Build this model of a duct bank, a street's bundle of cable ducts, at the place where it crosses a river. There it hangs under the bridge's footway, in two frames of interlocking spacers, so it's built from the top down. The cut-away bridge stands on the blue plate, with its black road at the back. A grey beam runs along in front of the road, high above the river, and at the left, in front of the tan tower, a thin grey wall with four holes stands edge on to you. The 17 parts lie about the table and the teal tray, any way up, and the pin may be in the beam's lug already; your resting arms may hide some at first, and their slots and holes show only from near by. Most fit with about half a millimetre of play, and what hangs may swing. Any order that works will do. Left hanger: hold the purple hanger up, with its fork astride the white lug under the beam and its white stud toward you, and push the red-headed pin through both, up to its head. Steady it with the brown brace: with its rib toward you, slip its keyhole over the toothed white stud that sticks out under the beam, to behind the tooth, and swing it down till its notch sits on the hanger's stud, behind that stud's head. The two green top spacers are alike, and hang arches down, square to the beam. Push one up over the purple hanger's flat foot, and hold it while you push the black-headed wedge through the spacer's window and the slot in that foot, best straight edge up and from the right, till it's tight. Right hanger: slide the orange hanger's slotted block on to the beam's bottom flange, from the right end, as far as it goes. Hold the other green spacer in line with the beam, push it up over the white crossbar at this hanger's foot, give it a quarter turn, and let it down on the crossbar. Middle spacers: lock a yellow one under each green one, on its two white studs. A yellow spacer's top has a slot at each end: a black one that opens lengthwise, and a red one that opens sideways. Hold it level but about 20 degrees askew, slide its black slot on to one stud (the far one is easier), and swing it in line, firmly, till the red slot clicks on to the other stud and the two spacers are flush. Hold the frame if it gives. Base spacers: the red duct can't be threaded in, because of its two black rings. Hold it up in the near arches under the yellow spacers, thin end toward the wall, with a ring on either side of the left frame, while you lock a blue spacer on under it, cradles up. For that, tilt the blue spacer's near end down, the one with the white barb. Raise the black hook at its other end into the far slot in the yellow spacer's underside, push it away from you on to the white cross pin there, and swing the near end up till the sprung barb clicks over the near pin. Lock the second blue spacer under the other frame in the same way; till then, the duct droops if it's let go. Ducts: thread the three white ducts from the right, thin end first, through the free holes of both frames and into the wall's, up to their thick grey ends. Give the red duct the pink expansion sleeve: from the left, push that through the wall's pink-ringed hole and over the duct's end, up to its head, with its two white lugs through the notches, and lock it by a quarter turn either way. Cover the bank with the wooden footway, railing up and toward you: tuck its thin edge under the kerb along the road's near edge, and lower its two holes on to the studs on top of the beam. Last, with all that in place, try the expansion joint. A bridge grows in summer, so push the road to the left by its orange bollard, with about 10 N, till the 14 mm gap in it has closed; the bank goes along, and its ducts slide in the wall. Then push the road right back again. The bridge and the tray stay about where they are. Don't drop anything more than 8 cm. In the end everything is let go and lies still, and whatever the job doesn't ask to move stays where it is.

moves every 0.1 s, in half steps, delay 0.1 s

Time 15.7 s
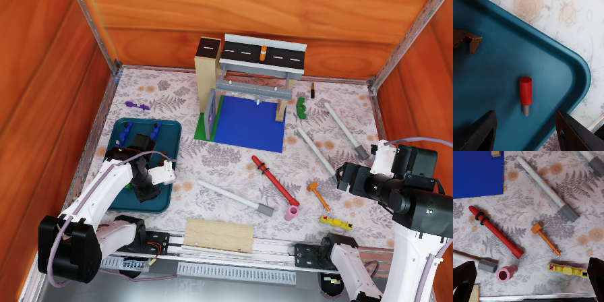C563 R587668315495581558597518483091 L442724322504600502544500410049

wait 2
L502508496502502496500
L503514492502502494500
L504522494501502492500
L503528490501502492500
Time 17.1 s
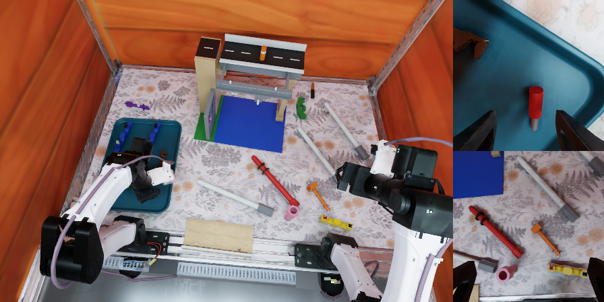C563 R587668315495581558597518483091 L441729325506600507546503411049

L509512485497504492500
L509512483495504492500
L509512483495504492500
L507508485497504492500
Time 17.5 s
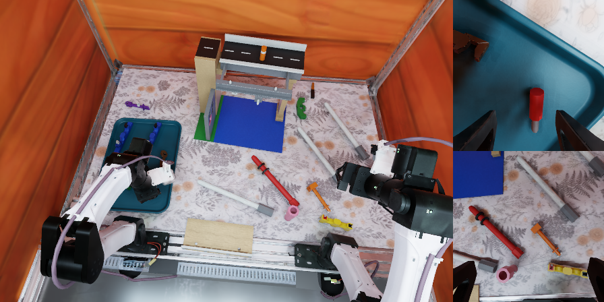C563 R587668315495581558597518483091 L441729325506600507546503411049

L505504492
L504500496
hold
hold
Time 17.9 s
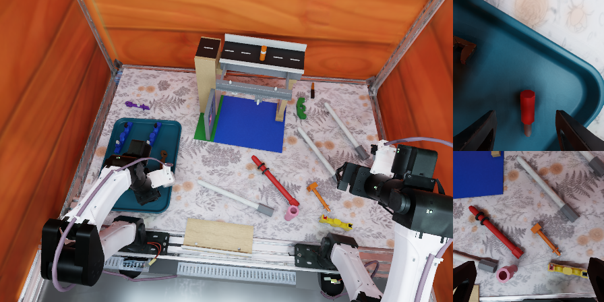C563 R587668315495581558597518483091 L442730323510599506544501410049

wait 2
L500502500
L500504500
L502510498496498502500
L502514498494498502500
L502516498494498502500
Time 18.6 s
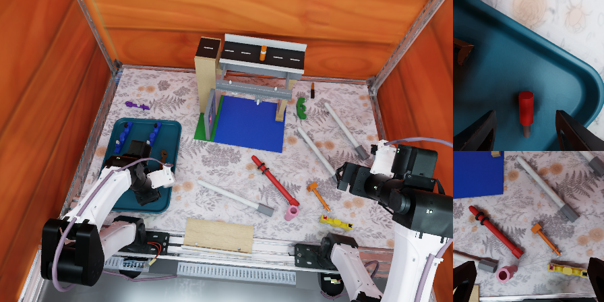C563 R587668315495581558597518483091 L442731323510599506544501410049

L500516498
L502514500
L502514502
L502514502
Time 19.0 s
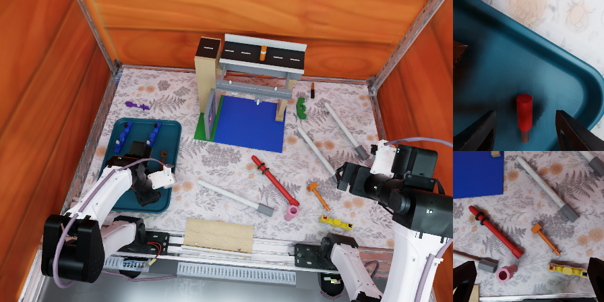C563 R587668315495581558597518483091 L442733323510599504544499410049

L502514500
L498512502498498504500
L496512502500498506500
L498512502
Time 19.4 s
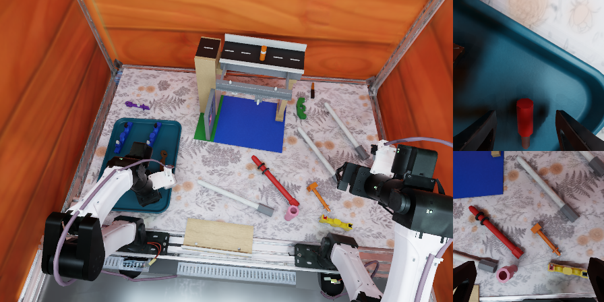C563 R587668315495581558597518483091 L442734323510599504544500410049

L500512502500498504500
L500508504
L500506504502498502500
L500506502
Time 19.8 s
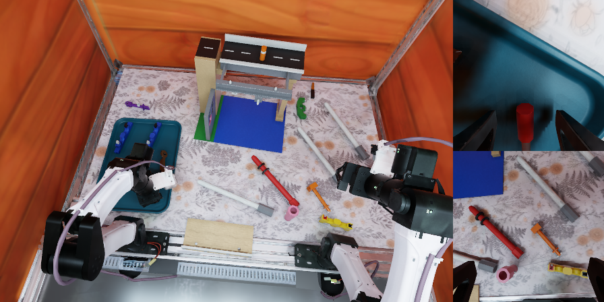C563 R587668315495581558597518483091 L443735323510599505543500410049

L500506500
hold
hold
hold
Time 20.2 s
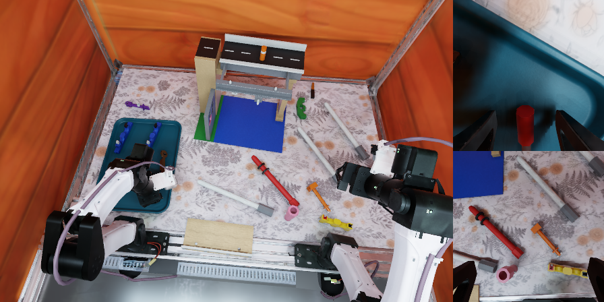C563 R587668315495581558597518483091 L443736323510599506543501410049

hold
hold
L496500500498498502460
L496500500498500502460
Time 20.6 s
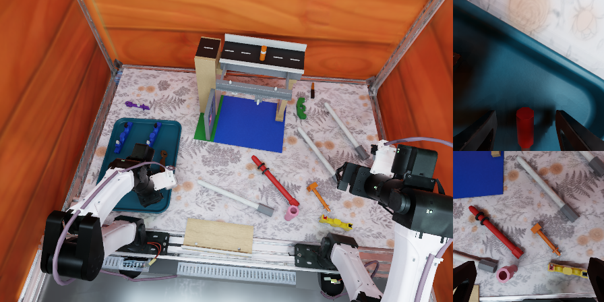C563 R587668315495581558597518483091 L443736323511599506544501410049

L496500500498500502470
L496500500498500502487
L496500500500500502488
L496500500500500502488
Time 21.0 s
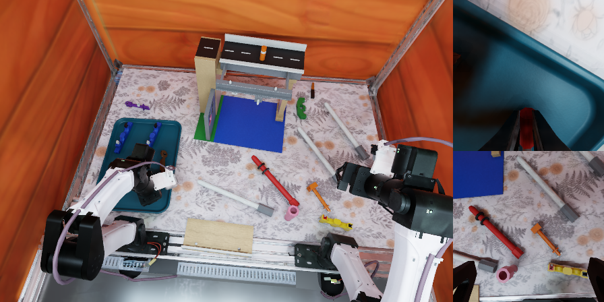C563 R587668315495581558597518483091 L443736323510599506544501410012

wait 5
L498484500
L500466502
L500440500
L502416500
L512418495500504498490
L521430486494510500490
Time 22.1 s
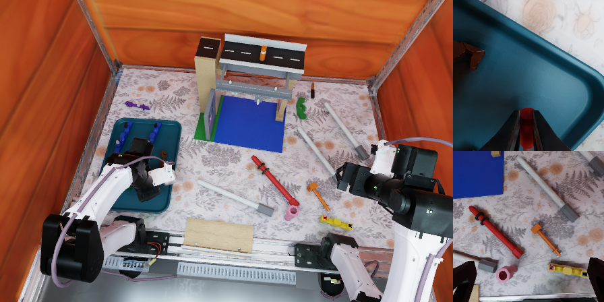C563 R587668315495581558597518483091 L443728325509599508544503410012

L552458494496522500490
L577476508500532500490
L610492519502544500490
L631496532504550500490
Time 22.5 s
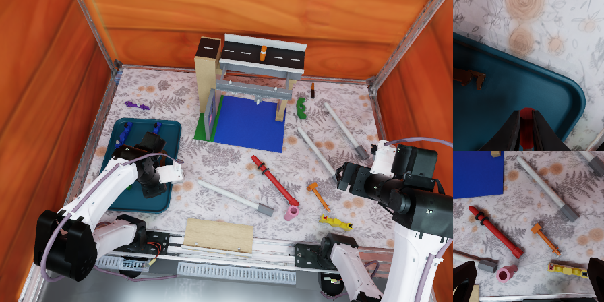C563 R587668315495581558597518483091 L451723325508600504529501404012

L652494544510558497490
L663494551514562495490
L667494551513564493490
L667494551511568493490
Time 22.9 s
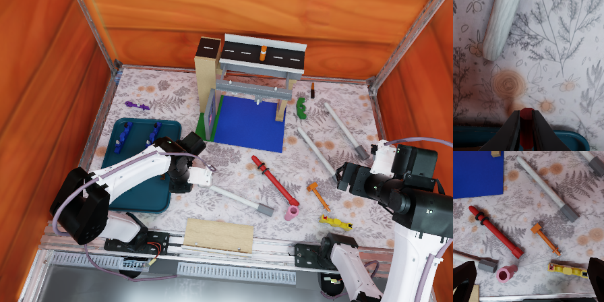C563 R587668315495581558597518483091 L474725329506600500495501400012

L660496541508572497490
L651496534504576502490
L647498528504576502490
L638500523502576504490
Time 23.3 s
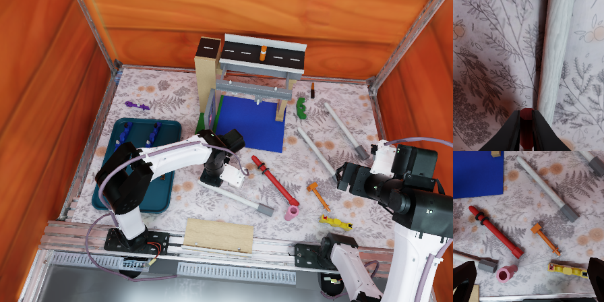C563 R587668315495581558597518483091 L500727336506600501461504408012

L612502515500568506490
L591504511500560506490
L556504501498546506490
L534502497496534506490
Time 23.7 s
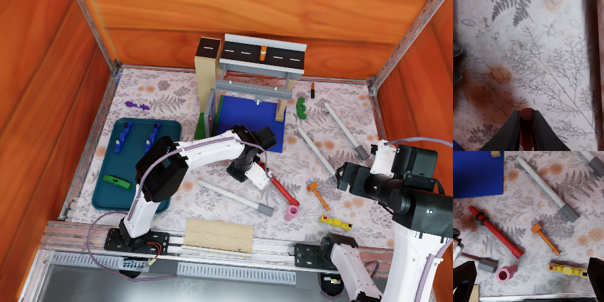C563 R587668315495581558597518483091 L521728341507600503435507424012

L511498493496522506490
L501496492496514506490
L497496490496510504490
L497496490496508504490
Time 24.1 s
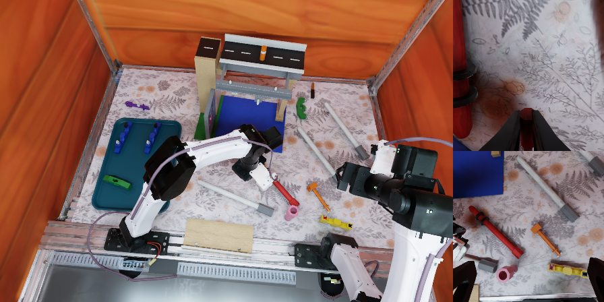C563 R587668315495581558597518483091 L524729342506600502428506430012

L499498490496508504490
L499498490496508504490
L499498492496506502490
L499498492
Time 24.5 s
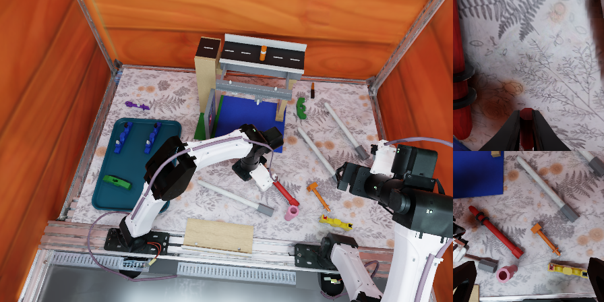C563 R587668315495581558597518483091 L524729341505600502427505432012

L498500496
hold
hold
hold
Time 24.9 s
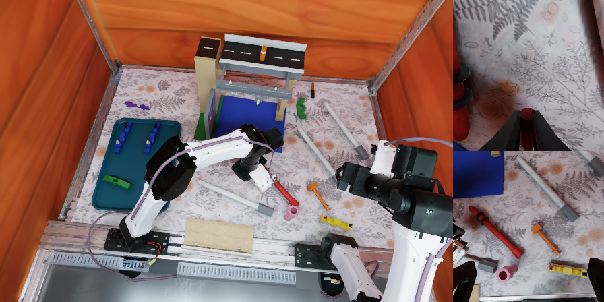C563 R587668315495581558597518483091 L524729341504600501426503433012

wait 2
L504506500
L506512500
L506516502500500496490
L506518502
L508520501
L506522500
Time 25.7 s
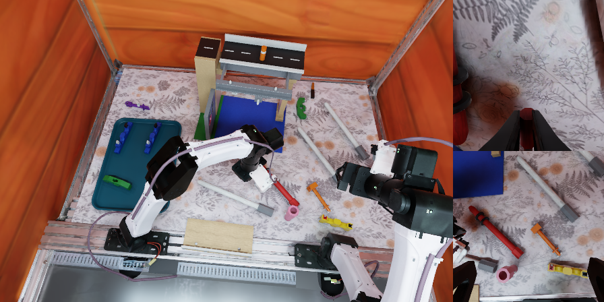C563 R587668315495581558597518483091 L524730341504600501426503433012

L504526496
L505528494498500496490
L505532492496500494490
L509530491496500494490
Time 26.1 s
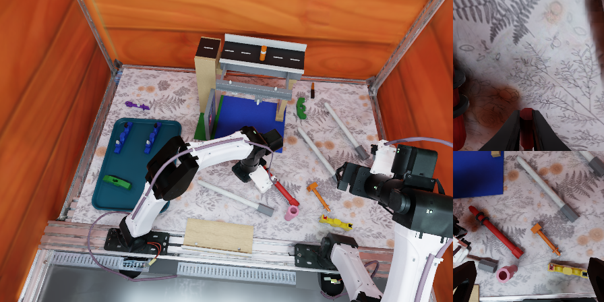C563 R587668315495581558597518483091 L524732341504600501426504433012

L507530493496500494490
L508530495498500494490
L506528496
L504528496
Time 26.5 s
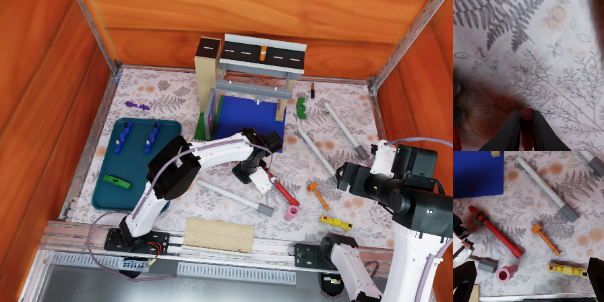C563 R587668315495581558597518483091 L524734340505600500426503433012

L506526496
L504526498
L502524498500500498490
L500520498
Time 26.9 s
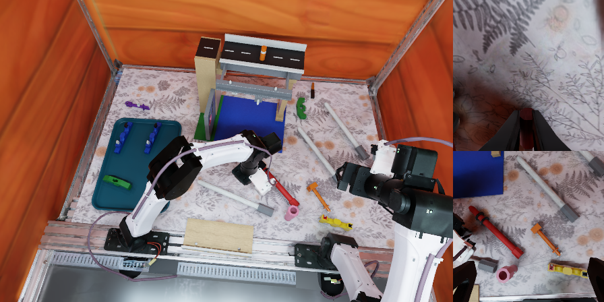C563 R587668315495581558597518483091 L525736340505600500426504433012

L498518500500498500490
L496516500
L496514500500498502490
L496512502
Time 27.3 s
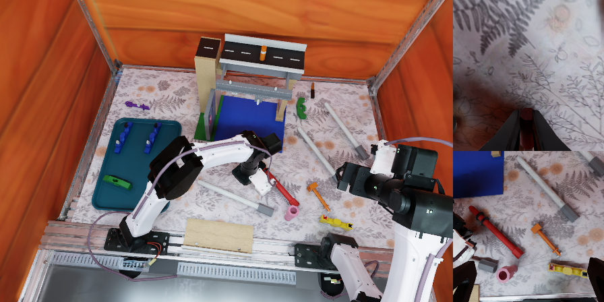C563 R587668315495581558597518483091 L525737340505600500426503433012

L496512502
L496512502
L496512502
L496512502
L496512502
L496512500
L498512500
L500500500
hold
L500498500
hold
R500500500502502500484 L513476507504500494490
R500500500502502500484 L525454512509500485490
R500500500502500500474 L525454512507500487522
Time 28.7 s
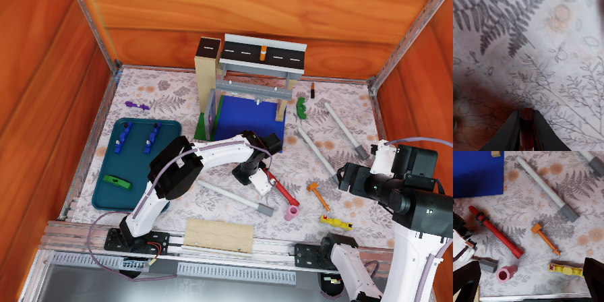C563 R587668315495581558597518483080 L525737340505600500426503433012

R500500500502502500483 L523456512507500487522
R498500500502500500491 L523456512507500487518
L523456512507500487500
L523456512507500487500
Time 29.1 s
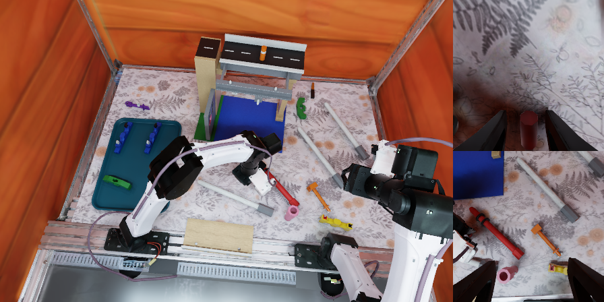C563 R587667315495581559597519483059 L525737340505600500426504433033

R500504500 L521456510507500487500
R500504500498500500490 L519460509507500489500
R500506500498500500490 L512466505505500492500
R500504500498500500494 L510470503503500492500
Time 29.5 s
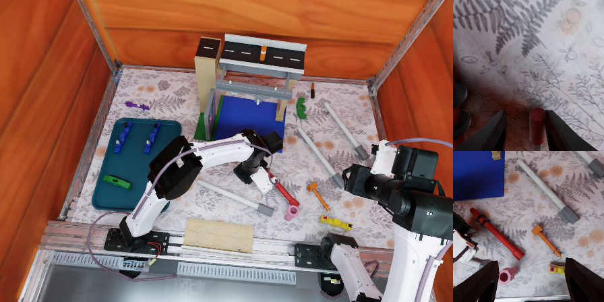C563 R587667315495580559597519483052 L527735341508600501426506433033

L506478502504500494500
L502490500
hold
R503510514500498496500 L491504493496500504500
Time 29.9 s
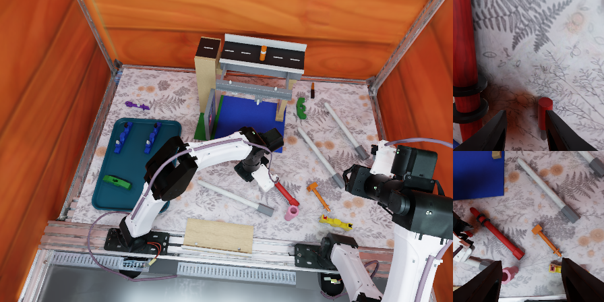C563 R587668315495581559597519483049 L528731342511599503426511434033

R506518528499494492500 L485502489495500508500
R494536549499484490500 L481484491495500508500
R483546564499476490500 L477464494495500508500
R461570583497462488500 L473444494495498506500
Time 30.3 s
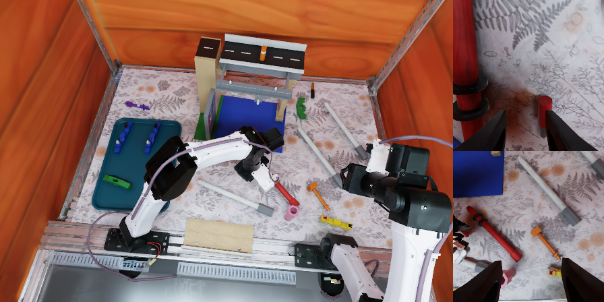C563 R587670317495581558597517485049 L528730342511599503426510434033

R447582595499454488500 L467432493495496506500
R428592596503448486500 L445438484493490509500
R417592593507446485500 L422454480489488513500
R403586586511450487500 L388462477487478513500
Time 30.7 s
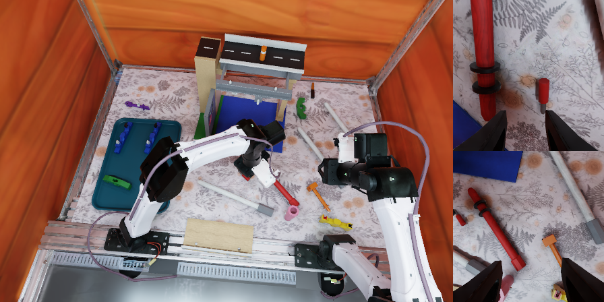C563 R576688330484586548599512510049 L527719342513599504426512433033

R394582583513454489500 L359472473483470515500
R385576572515458491500 L338474463481464514500
R379578562515460491500 L336472457483460509500
R375578540515462493500 L357478465486454501500
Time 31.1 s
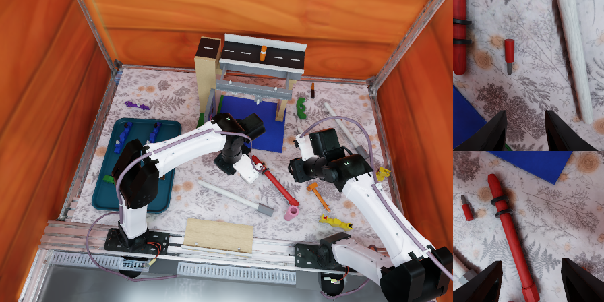C563 R561703338477588542594508534049 L511711340511599504434510426033

R374580526516464495500 L382484479490448495500
R386574509516470497500 L415490513497438492500
R398568500514474497500 L433492540501432492500
R424552500512482499500 L462486577507424485500
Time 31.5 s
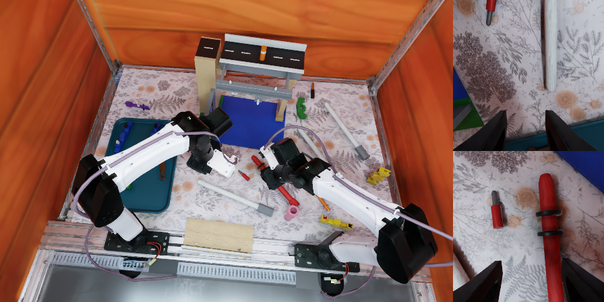C563 R538720338472588538582502557049 L490703339514599508458514410033

R442538501512488501500 L478480604511418481500
R466520505508496501500 L485472618514416477500
R480510506 L488462625518416472500
R493504509 L485474612514426475500
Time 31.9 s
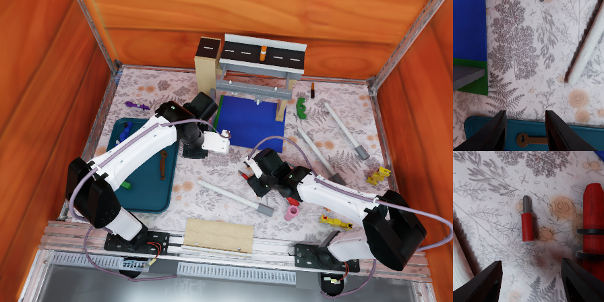C563 R529726336468586539577499564049 L486697351520596520496522402033

R499506508 L482486598508434479500
R500504504498500498500 L488498573505450486500
R498502500496498498500 L493506559503464490500
L495512543502476496500
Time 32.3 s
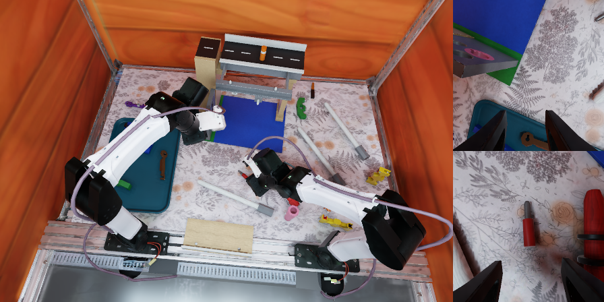C563 R528725337467586540577499564049 L484693362524592531526525407033

L495516535500484498500
L496516530500488500500
L496516528502490502500
L498516528502492502500
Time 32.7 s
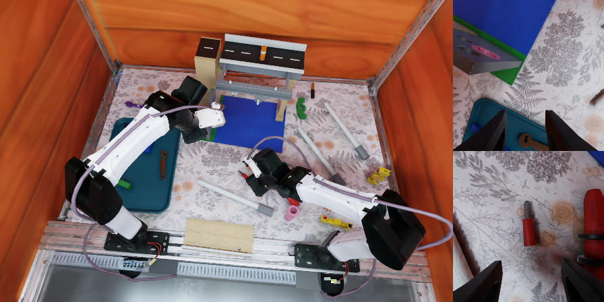C563 R528726337468586540577499564049 L484692363524592533532524408033

L498516528502492502500
R498496500 L496514522500494502500
L495506516
L499500508
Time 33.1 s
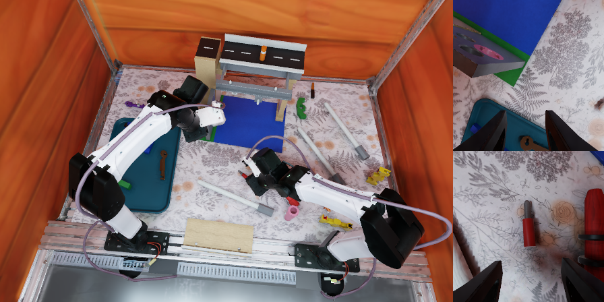C563 R528726337468586539577499564049 L483695366522592533534524409033

L500496504
hold
hold
hold
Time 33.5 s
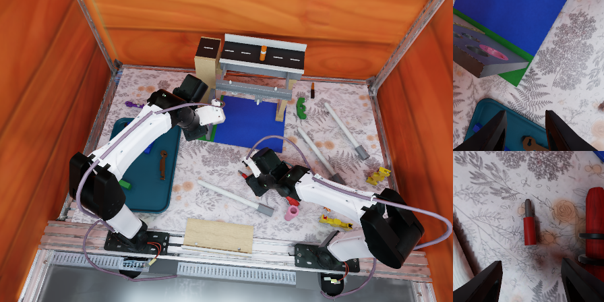C563 R528726337468587539577499564049 L483694367522591534535525410033

hold
R489500509500496502500
R477500518500492504500
R476516524498492502500
R482526526500492502500
R488528525
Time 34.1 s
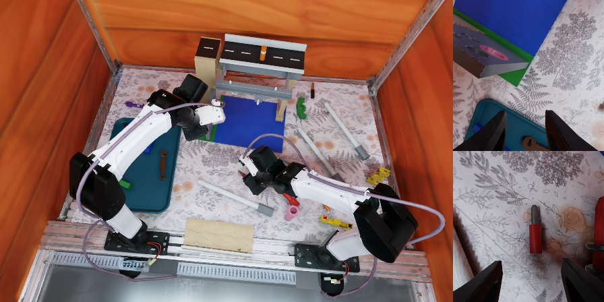C563 R526727338467587536574500567049 L483694367522591534535525410033

R490522523504498504500
R490518521506500504500
R493518517504502504500
R495518514
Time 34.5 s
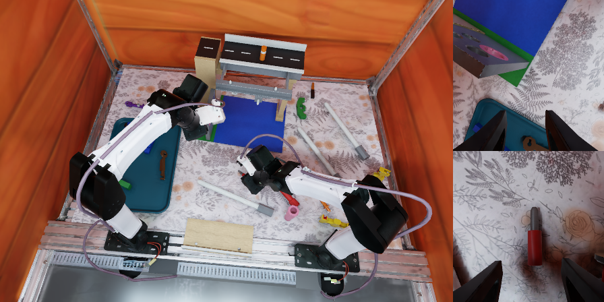C563 R525732339468588534573500568049 L483694367522591534535525410033

R497516514
R499518514504502502500
R499520514
R501518514
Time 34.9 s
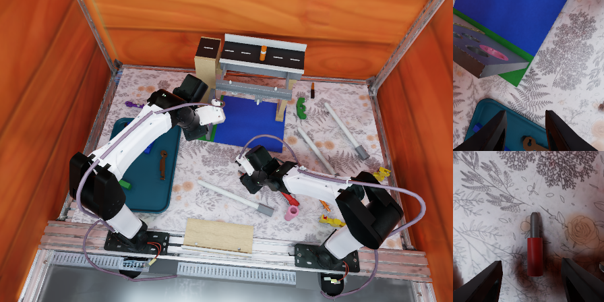C563 R524734340468588534573500568049 L483694367522591534535525410033

R503512512504504502500
R503506512506504502500
R503502510506504502500
R505504508504504502500
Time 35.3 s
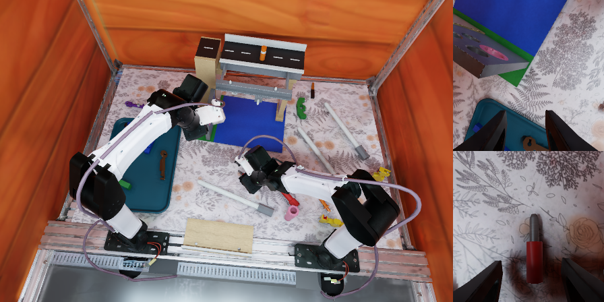C563 R523735341468588534573500569049 L483694367522591534535525410033

R504504506
R504506504
R506508502
R510510497
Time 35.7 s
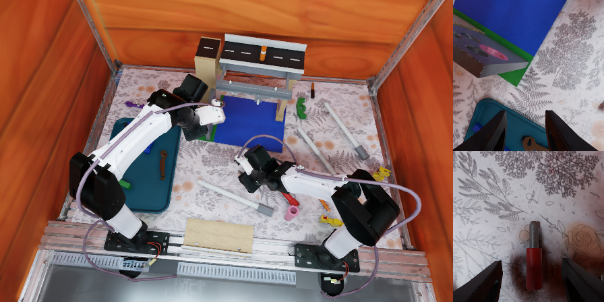C563 R523735342466587536573500568049 L483694367522591534535525410033

R510510497
R508506497
R504502500
hold
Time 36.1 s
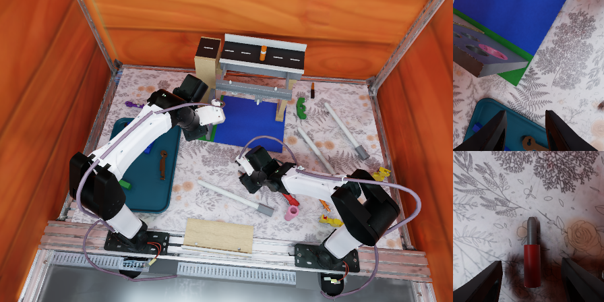C563 R523736342467587536573500568049 L483694367522592534535525410033

hold
R502502500500502498460
R502502500500502498460
R502500500500500500470
R500502500500500500487
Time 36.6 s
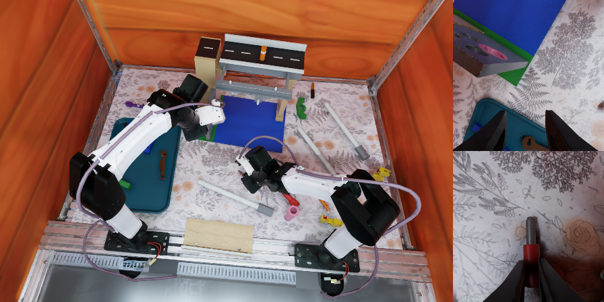C563 R524736342467587536574500568013 L483694367522592534535525410033

R500502500500500500488
R500500498500500500488
R500500500
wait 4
R498482500 L496512498496498498496
R498464502 L490522497492496497500
R498440502 L469530511491488493493
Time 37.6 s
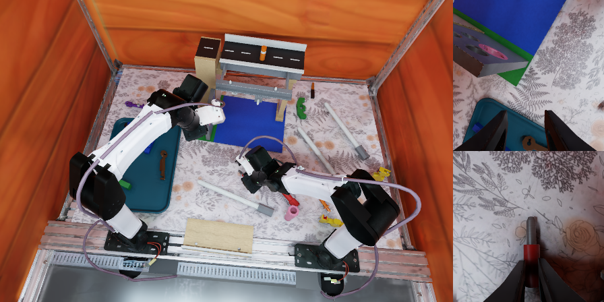C563 R524736342467587536574500568012 L483694367522592534535525410031

R498416500 L452536524491482491495
R496396502 L427548544491472487493
R496388504504500506490 L417548561493466485500
R498416500 L408546580496462480500
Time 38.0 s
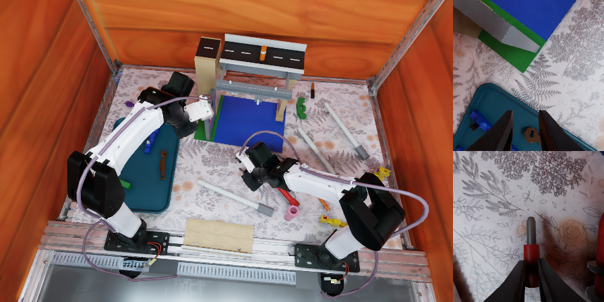C563 R524729342468588535574500568012 L472698372519592533547521414022

R502446496 L407540590498460478500
R502466496 L405540590500460476500
R498466500 L405540592500458476500
R494464504 L405532596502458476500
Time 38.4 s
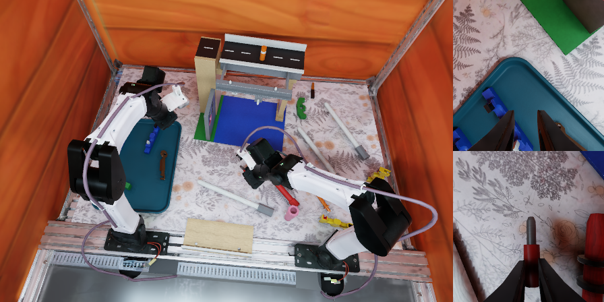C563 R524725341469588535574500568012 L453707384517593532567513427021

R492462505504500504490 L406528600504458476500
R493464507506500505490 L405532592500456476500
R492470505504500506490 L404538580494456476500
R496484502 L404538580496456478500
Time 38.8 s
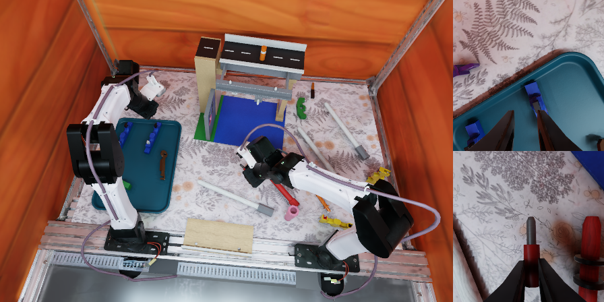C563 R524721342468588536574500567012 L434714398516593534584506446021

L404536580498456480500
L419530569499462482500
R500504498 L433524560499466484500
R498514500 L457518540499476488500
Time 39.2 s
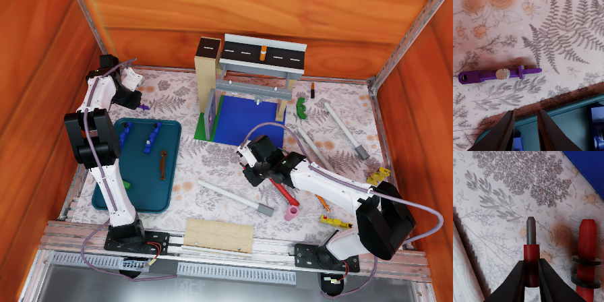C563 R524720342467587536574500567012 L416720411513592537594501466021

R498524498498500498490 L474514526499482490500
R500524498 L493510511497490490500
R500524500 L502508504497494492500
R500524498 L506508498497496492500
